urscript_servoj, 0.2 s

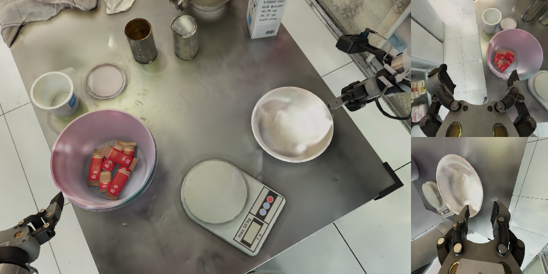R joints -79 -17 89 -92 9 4 76, 397 -411 85, 26 44 -86, 0 -89 -45, 50. L joints 71 -53 -85 -134 58 22 -81, 456 252 215, 78 -9 -62, -12 -99 -1, 121. Camera 237 18 796, 30 -16 -94, -47 -88 0
servoj([-1.3734, -0.2931, 1.5598, -1.6114, 0.1498, 0.0690, 1.3241]) # right
rq_move(148) # right
servoj([1.2399, -0.9317, -1.4879, -2.3390, 1.0103, 0.3883, -1.4090]) # left
rq_move(0) # left

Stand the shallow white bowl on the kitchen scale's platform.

servoj([-1.3375, -0.3278, 1.5054, -1.6020, 0.1159, 0.0700, 1.3040]) # right
rq_move(153) # right
